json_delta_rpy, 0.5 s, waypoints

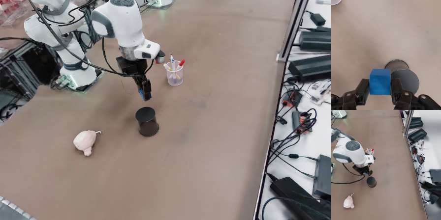R 488 -117 154, 0 -4 -100, 82 -57 3, 35. Camera 902 -625 751, -36 57 -74, 90 43 -11

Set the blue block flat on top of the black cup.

{"arm": {"position": {"x": 15.2, "y": -46.0, "z": 7.6}, "rotation": {"roll": 2.2, "pitch": 0.7, "yaw": 1.0}, "grip": 0.00}}
